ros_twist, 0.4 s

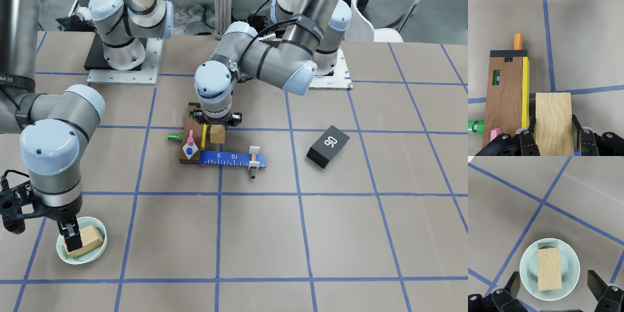R 696 -349 131, 16 -28 -95, -86 -51 0, 87. L 358 -10 81, -32 3 -95, 7 100 0, 45. Camera 891 -2 803, -51 5 -86, 1 100 5

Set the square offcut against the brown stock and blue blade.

right_twist: {linear: {x: 0.000, y: 0.000, z: 0.000}, angular: {x: 0.00, y: 0.00, z: 0.00}}
right_gripper: {position: 0.088}
left_twist: {linear: {x: -0.001, y: 0.002, z: 0.001}, angular: {x: 0.00, y: 0.00, z: 0.00}}
left_gripper: {position: 0.005}
